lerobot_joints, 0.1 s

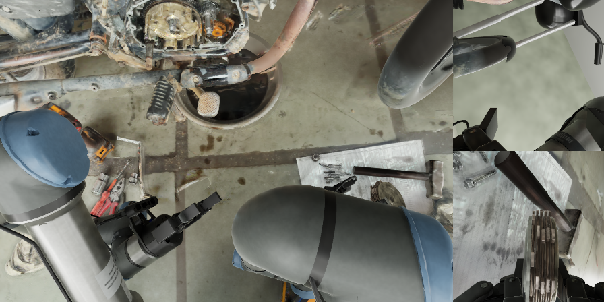R joints -93 -138 -140 48 53 -56, 459 -484 78, 48 -62 -61, 38 -48 79, 32. L joints -67 -137 -144 158 32 -134, 351 -75 358, 60 -67 44, -41 22 89, 88. Camera 291 -183 961, 26 15 -95, 20 -97 -10
{"right_j1.pos": -93.1, "right_j2.pos": -138.4, "right_j3.pos": -139.8, "right_j4.pos": 48.2, "right_j5.pos": 53.3, "right_j6.pos": -55.7, "right_grip.pos": 37, "left_j1.pos": -66.5, "left_j2.pos": -137.2, "left_j3.pos": -144.0, "left_j4.pos": 158.2, "left_j5.pos": 31.5, "left_j6.pos": -134.4, "left_grip.pos": 100}

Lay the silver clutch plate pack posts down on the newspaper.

{"right_j1.pos": -93.0, "right_j2.pos": -140.0, "right_j3.pos": -139.5, "right_j4.pos": 49.5, "right_j5.pos": 53.3, "right_j6.pos": -55.6, "right_grip.pos": 5, "left_j1.pos": -66.5, "left_j2.pos": -137.2, "left_j3.pos": -144.0, "left_j4.pos": 158.2, "left_j5.pos": 31.5, "left_j6.pos": -134.4, "left_grip.pos": 100}
